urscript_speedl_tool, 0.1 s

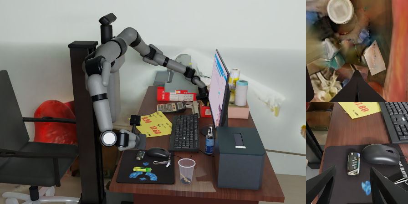R -69 705 1414, 15 47 87, 99 0 -17, 47. L 340 795 2080, 24 96 -16, -96 26 13, 0. Camera 823, 0 34 94, 100 0 0

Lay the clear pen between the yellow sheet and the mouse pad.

speedl(in_tool([0.000, 0.000, 0.000, 0.00, 0.00, 0.00]), a=5) # right
rq_move(119) # right
speedl(in_tool([0.008, 0.009, 0.000, 0.00, 0.00, 0.00]), a=5) # left
rq_move(255) # left
